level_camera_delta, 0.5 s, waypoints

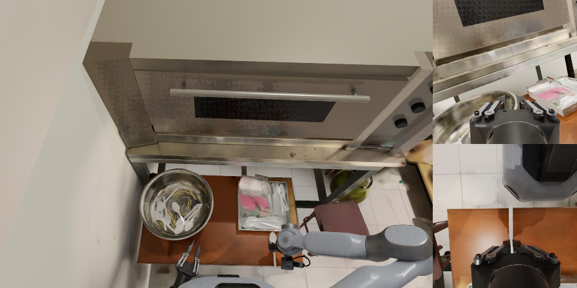R 293 1294 189, -1 100 4, -100 -1 1, 6. L -51 1125 189, 33 10 94, 91 25 -34, 24. Camera 1316, 2 87 50, 100 -2 0

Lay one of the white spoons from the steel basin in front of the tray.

R502509498500500500512 L501500500500500500501
